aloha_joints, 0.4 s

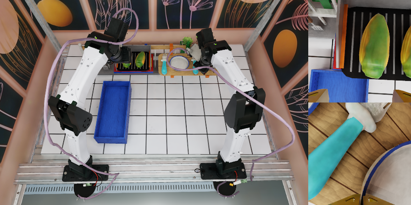R joints 12 109 105 -61 14 -34, 452 -245 187, 44 -15 -89, 60 -69 41, 3. L joints -25 112 127 -75 -13 -24, 433 144 274, 54 0 -84, 3 -100 2, 48. Camera -164 1 945, 48 0 -88, -1 -100 0
[-0.440, 1.957, 2.216, -1.303, -0.227, -0.415, 0.52, 0.214, 1.905, 1.833, -1.066, 0.239, -0.597, 0.03]

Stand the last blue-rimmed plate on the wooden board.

[-0.440, 1.957, 2.216, -1.303, -0.227, -0.415, 0.53, 0.211, 1.920, 1.806, -1.026, 0.232, -0.597, 0.00]
